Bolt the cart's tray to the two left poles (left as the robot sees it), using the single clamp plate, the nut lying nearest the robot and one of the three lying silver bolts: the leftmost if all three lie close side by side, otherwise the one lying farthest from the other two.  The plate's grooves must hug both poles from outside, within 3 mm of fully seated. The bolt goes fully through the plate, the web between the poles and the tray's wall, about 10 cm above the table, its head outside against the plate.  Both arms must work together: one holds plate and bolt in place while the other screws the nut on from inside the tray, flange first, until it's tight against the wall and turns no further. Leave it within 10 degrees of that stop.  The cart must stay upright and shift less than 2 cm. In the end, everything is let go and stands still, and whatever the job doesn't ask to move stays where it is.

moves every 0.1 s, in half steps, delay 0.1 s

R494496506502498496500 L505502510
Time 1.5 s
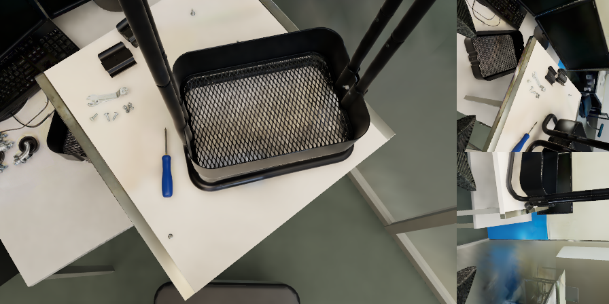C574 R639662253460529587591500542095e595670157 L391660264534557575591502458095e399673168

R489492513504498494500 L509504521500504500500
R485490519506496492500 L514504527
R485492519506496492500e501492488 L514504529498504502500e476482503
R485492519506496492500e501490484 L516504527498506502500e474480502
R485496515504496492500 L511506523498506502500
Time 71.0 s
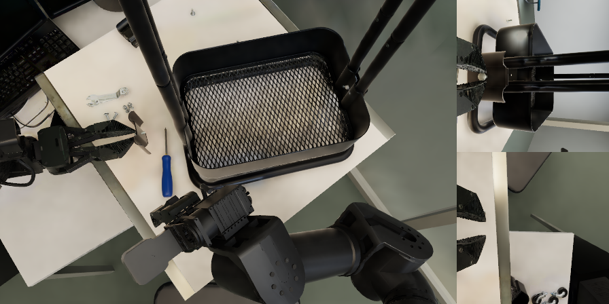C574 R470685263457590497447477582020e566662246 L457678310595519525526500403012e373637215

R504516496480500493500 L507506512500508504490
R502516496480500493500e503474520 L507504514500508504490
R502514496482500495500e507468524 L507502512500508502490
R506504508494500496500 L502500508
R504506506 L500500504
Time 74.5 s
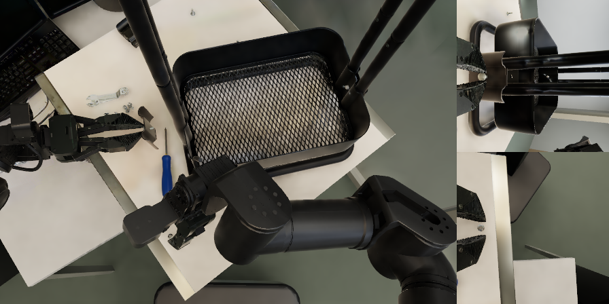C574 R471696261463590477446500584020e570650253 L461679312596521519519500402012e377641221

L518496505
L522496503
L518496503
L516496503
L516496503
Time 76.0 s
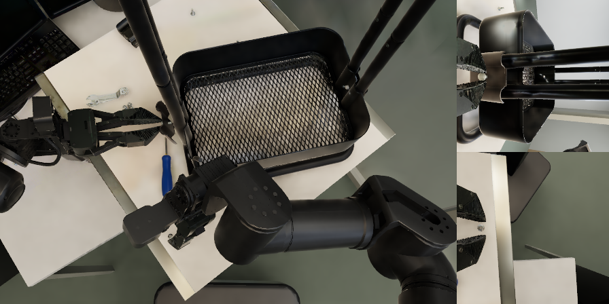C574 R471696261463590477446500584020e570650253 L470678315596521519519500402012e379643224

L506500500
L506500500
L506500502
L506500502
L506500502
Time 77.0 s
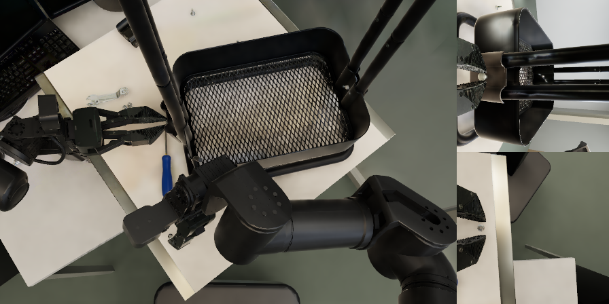C574 R471696261463590477446500584020e570650253 L472677315596521519519500402012e379643224

L504500500
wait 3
L502502500
L504502500
hold
hold
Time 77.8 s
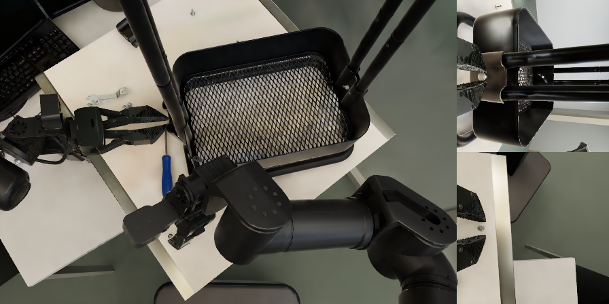C574 R471696261463590477446500584020e570650253 L473677315596521519519500402012e380643225

hold
hold
L502502500
L504502500
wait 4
L502500500
L504500500
L504500502
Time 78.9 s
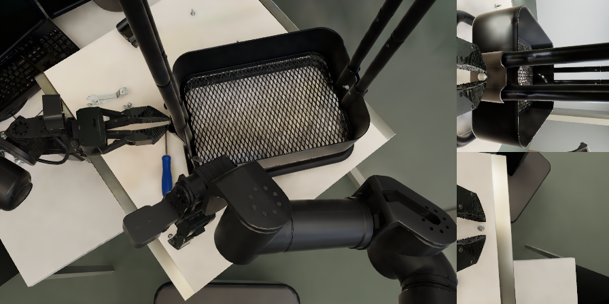C574 R471696261463590477446500584020e570650253 L474677315596521519519500402012e380644225

L504500502
L504500502
L504500502
L504500502
L504500502
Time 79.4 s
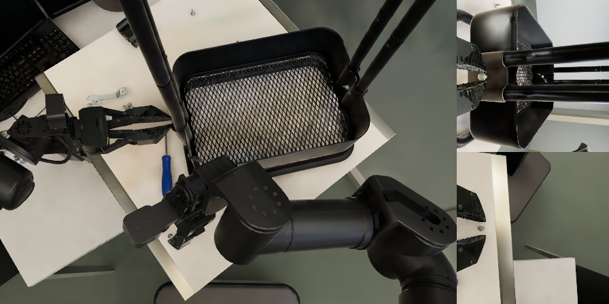C574 R471696261463590477446500584020e570650253 L475677316596521519519500402012e380644225

L504500500
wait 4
R502504500498508500500 L502500500510500501490
R502510500498518500500 L502500500520500505490
R502512496498520500500 L502500500524500505490
R500506494500510502500 L502500498514500501490
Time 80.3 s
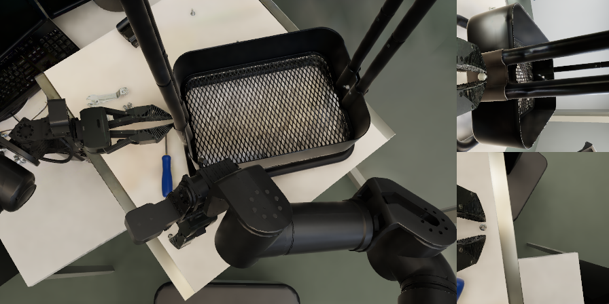C574 R472698261462590480455501589020e570651252 L475677316595522522519513403012e380644225

R498504496500510502500 L500500498512500501490
R500506498500514500500 L500500498516500503490
R500508496500514500500 L500500498516500503490
R498506494500510502500 L500500498514500503490
R498504496500508502500 L500500498512500501490
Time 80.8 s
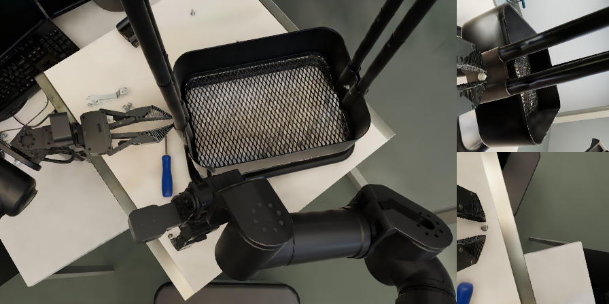C574 R472699261460590484464501593020e569654251 L475677316594521525519525405012e380645224

R498504498 L500500498514500501490
R498504498 L500500498516500503490
R498504498 L500500500516500503490
R498504498 L500500500514500503490
R498504498 L500500500514500501490
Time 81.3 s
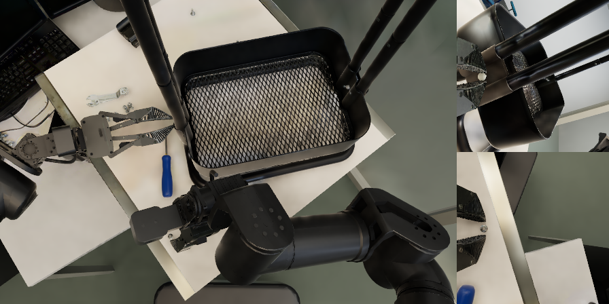C574 R472701261459590485466500594020e569655250 L475677316594521528518539410012e380646223

L500500500508500502490
R498504498 L498500500508500502490
R498504500 L498500500512500501490
R500506500 L498500500514500501490
R500506500 L498500500514500503490
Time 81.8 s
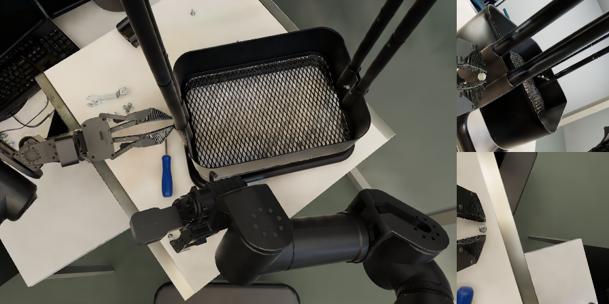C574 R471701261459590485466500594020e569656249 L476677316594519529517548414012e380647223

R500506500 L498500500514500503490
R500506500 L498500500510500501490e504512494
R500506500 L498500502520500503490
R500506500 L498500502532500506490
R502506500 L498500500537500508490
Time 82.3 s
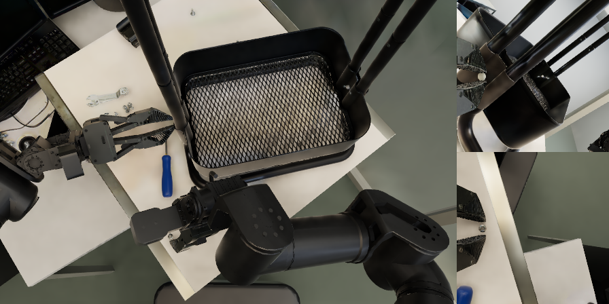C574 R471701261459590485465500594020e570656249 L476677316593517532514564425012e381649222

R502506500 L496500500537500508490
R502506500 L496500502536500506490
R500506500 L496500502536498506490
R500506500 L498500502537498508490
R502506500 L498498500539500508490e508518494
